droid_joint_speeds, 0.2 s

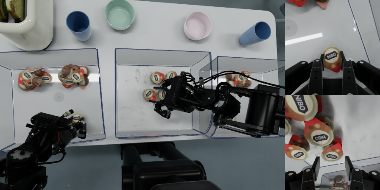R joints 72 -5 -6 77 -98 34 -3, 345 45 71, 17 47 -87, -93 36 1, 49. L joints -61 63 35 -98 77 2 0, 265 325 27, 33 -27 -90, -27 -94 19, 32. Camera 302 195 709, 7 -16 -98, -3 -99 16

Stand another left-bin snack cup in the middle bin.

[0.23, -0.70, 0.38, 0.72, 0.16, 0.49, 0.12, 0.43, -0.60, 0.53, -0.08, -0.50, 0.02, -0.70, 0.00, 0.76]
